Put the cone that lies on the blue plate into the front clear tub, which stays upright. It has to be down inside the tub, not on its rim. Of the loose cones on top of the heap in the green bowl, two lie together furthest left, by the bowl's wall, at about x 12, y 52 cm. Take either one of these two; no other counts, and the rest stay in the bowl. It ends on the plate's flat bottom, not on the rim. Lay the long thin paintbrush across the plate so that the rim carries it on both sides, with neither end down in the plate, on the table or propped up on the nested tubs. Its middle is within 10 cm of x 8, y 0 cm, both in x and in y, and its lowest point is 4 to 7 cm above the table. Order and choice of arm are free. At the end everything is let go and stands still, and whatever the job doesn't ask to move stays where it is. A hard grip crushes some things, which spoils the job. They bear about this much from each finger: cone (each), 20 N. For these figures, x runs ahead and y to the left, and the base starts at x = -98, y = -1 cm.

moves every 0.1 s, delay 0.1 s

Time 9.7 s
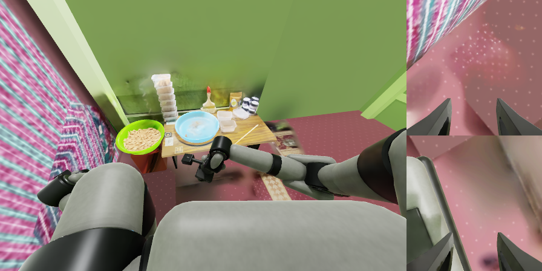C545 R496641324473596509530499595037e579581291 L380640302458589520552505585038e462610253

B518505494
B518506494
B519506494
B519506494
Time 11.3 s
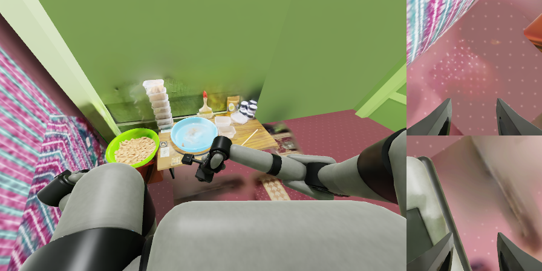C545 R497639323473596509529499596037e580579292 L381638301458589520551505586038e463608253

B518505495
B518506494
B518506494
B519506494
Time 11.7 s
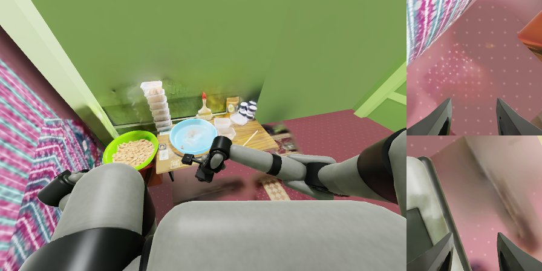C545 R499637322473596509530499595037e582578289 L383636301458589520552505585038e464606252

B519506494
B519506494
B519506494
B519506494
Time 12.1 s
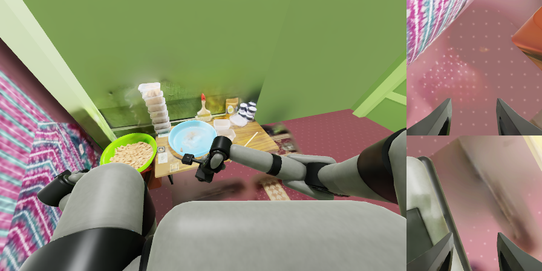C545 R497637318473596509531499595037e580577285 L381635298459589520553505585038e462605248

B518506494
B518506494
B518506494
B518506494
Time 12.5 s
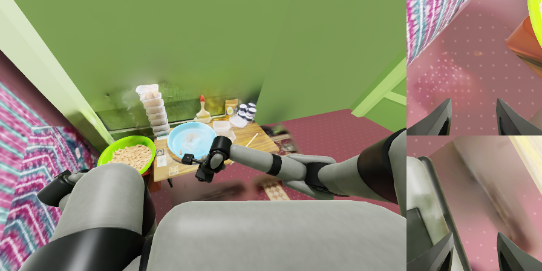C545 R499639324473596509529499596037e583579292 L383637301458589520551505586038e466607253

B519506494
B519506494
B519506494
B519506494
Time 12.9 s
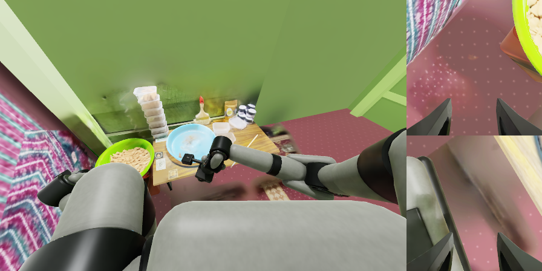C545 R499639321473596509530499596037e582580289 L382638299458589520552505586038e464608251

B519506494
B518506494
B518506494
B518505494
